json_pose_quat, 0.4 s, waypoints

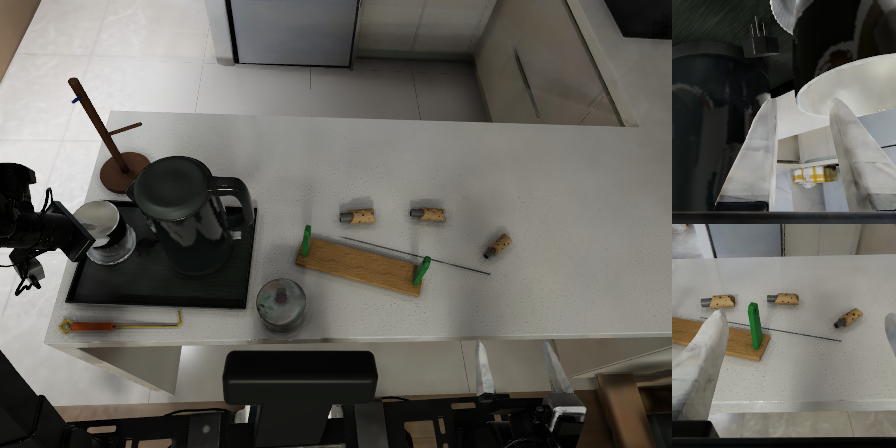R 134 -335 237, 100 1 -5, 1 -100 0, 97. L 378 377 122, 41 -31 -86, 69 72 7, 31. Camera -5 -3 871, 48 -9 -87, -2 -100 9
{"right": {"position": [0.134, -0.335, 0.237], "rotation": [0.002, -0.726, -0.002, -0.688], "gripper": 0.097}, "left": {"position": [0.378, 0.377, 0.122], "rotation": [0.255, 0.365, 0.893, -0.067], "gripper": 0.031}}

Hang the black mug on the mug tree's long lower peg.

{"left": {"position": [0.390, 0.366, 0.092], "rotation": [0.253, 0.367, 0.892, -0.070], "gripper": 0.030}}
